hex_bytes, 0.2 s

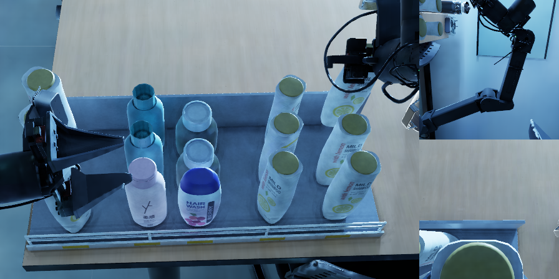R 262 612 514, -9 79 60, 100 7 5, 41. L -87 544 300, 98 -1 19, -1 -100 0, 84. Camera 872, 3 85 52, 100 -4 0

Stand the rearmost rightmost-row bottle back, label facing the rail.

76B7DD94D7A87A87A3FFF800800800800800800000
